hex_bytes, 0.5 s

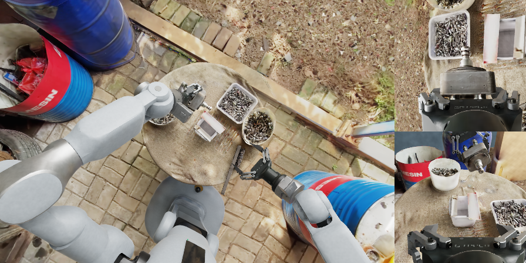R 162 848 -19, -58 61 53, 68 0 74, 101. L -7 869 199, 39 89 24, -55 43 -72, 80. Camera 1047, -1 100 7, 100 1 0

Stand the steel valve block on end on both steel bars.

8008008008008008000108E585F7F799F78FC1F706
